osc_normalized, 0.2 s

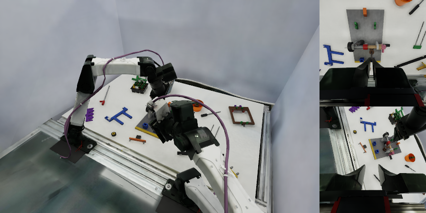R 121 -123 195, 38 81 -45, 92 -29 26, 43. L 312 -22 156, 50 0 -87, 0 -100 1, 8. Camera -290 -340 692, 68 37 -63, 47 -88 -1

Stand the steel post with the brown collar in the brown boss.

[0.000, 0.000, 0.000, 0.000, 0.000, 0.000, 0.00, -0.001, -0.001, -0.001, -0.004, -0.002, 0.000, 1.00]
